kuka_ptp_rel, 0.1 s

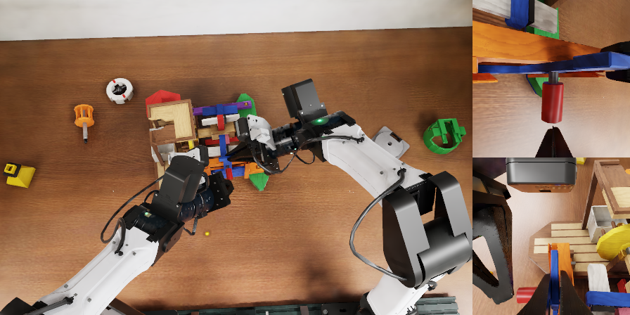R joints 20 106 69 -27 -58 -60, 324 23 159, -10 87 -48, 99 11 -1, 6. L joints -31 74 34 -4 15 -51, 274 35 123, 46 -58 -67, 6 -74 67, 0. Camera 19 32 914, 37 -2 -93, -4 -100 0

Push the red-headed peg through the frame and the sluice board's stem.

R: GRIP(3.4)
L: PTP_REL {A1 -0.02, A2 0.06, A3 0.19, A4 -0.18, A5 0.05, A6 0.02}
